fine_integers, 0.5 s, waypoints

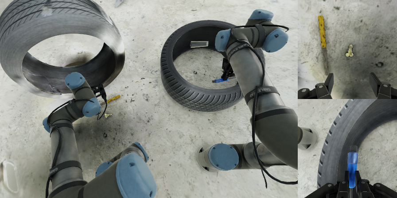R 384 -401 262, -30 26 -92, 95 10 -29, 14. L 376 341 171, -2 8 -100, -96 -28 0, 70. Camera 12 2 994, 40 2 -92, -14 -99 -9
38449,-40130,26177,-18690,-19920,256,1399,37634,34083,17073,-24725,18587,984,6959

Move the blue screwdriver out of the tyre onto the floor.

23607,-48725,38429,-18525,-20826,-1631,35,37612,34082,17064,-24729,18581,979,7005
